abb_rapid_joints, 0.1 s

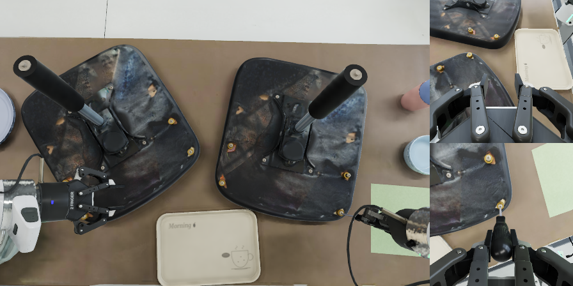R joints 43 -39 -31 -140 -19 105 50, 374 -360 224, -1 1 -100, -44 -90 0, 26. L joints -31 -26 21 -143 -44 120 101, 421 224 231, 5 -73 -68, -100 -7 0, 45. Camera 450 15 874, 15 -1 -99, 1 -100 1
T_ROB_R: MoveAbsJ [43.3,-38.7,-30.8,-140.2,-18.9,104.7,50.5], vmax, fine, tool0;
T_ROB_R: g_MoveTo 26.1;
T_ROB_L: MoveAbsJ [-30.7,-25.9,21.4,-142.8,-43.9,119.8,101.3], vmax, fine, tool0;
T_ROB_L: g_MoveTo 45.1;

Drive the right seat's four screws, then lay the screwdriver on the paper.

T_ROB_R: MoveAbsJ [43.4,-38.1,-30.9,-140.0,-19.0,105.2,50.8], vmax, fine, tool0;
T_ROB_R: g_MoveTo 0.0;
T_ROB_L: g_MoveTo 44.6;
